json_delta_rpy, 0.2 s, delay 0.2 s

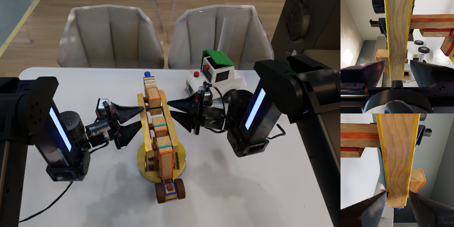R 458 -26 179, 38 93 -1, 1 0 100, 35. L 442 57 178, 39 -92 0, -2 0 -100, 50. Camera 5 27 702, 64 -7 -76, -11 -99 0

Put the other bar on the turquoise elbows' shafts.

{"right": {"position": {"x": -23.3, "y": -10.1, "z": -5.7}, "rotation": {"roll": -1.5, "pitch": 6.6, "yaw": -1.9}, "grip": 0.42}, "left": {"position": {"x": -1.8, "y": 6.0, "z": 25.0}, "rotation": {"roll": 6.5, "pitch": 0.9, "yaw": -0.7}, "grip": 0.61}}
